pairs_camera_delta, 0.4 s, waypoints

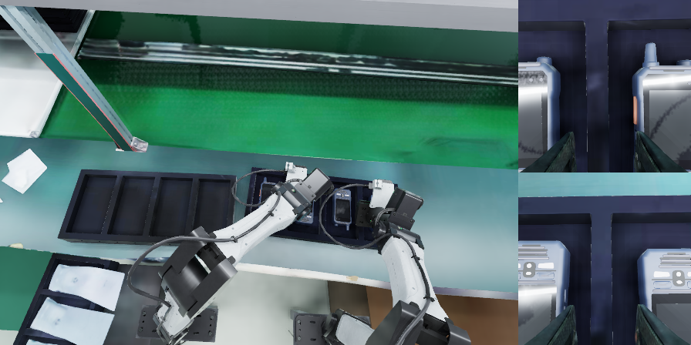R 320 102 807, 6 -20 98, 99 11 -4, 39. L 93 78 812, 5 0 100, 99 11 -5, 40. Camera 837, 2 -42 -91

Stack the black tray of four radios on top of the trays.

R: position x=-4 y=+25 z=+42 rotation rx=-2.2 ry=-0.8 rz=+0.3 grip=-1 | L: position x=-8 y=+22 z=+47 rotation rx=-0.6 ry=-2.1 rz=+0.9 grip=-1
